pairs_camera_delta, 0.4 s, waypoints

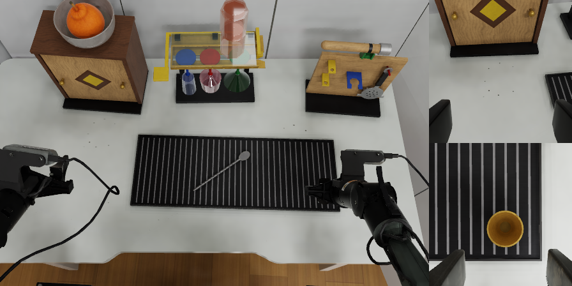R 278 108 907, 0 5 100, 100 4 -1, 55. L -340 33 793, 11 -53 84, 99 13 -5, 69. Camera 1001, 0 -39 -92

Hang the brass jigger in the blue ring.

R: position x=+0 y=+3 z=+63 rotation rx=-0.4 ry=+0.4 rz=-0.1 grip=-1 | L: position x=+0 y=+0 z=+0 rotation rx=+0.0 ry=-0.1 rz=+0.0 grip=+1
